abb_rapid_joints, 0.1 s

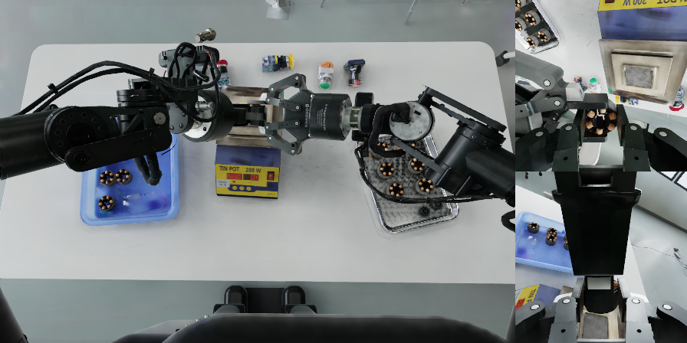R joints 67 -26 9 73 44 10 -27, 424 28 239, 22 89 -39, 89 -3 45, 34. L joints -112 26 28 -95 11 -8 20, 423 34 239, 40 -44 -80, 21 90 -39, 35. Camera 135 1 859, 28 3 -96, 2 -100 -3
T_ROB_R: MoveAbsJ [66.5,-25.9,9.1,73.5,44.1,9.9,-27.1], vmax, fine, tool0;
T_ROB_R: g_MoveTo 33.8;
T_ROB_L: MoveAbsJ [-111.7,25.6,28.1,-94.6,11.2,-8.5,19.7], vmax, fine, tool0;
T_ROB_L: g_MoveTo 34.5;

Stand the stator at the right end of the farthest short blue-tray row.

T_ROB_R: MoveAbsJ [67.0,-26.3,8.6,73.7,44.1,10.1,-27.0], vmax, fine, tool0;
T_ROB_R: g_MoveTo 24.7;
T_ROB_L: MoveAbsJ [-111.7,26.1,28.4,-94.9,11.5,-8.6,18.9], vmax, fine, tool0;
T_ROB_L: g_MoveTo 22.3;
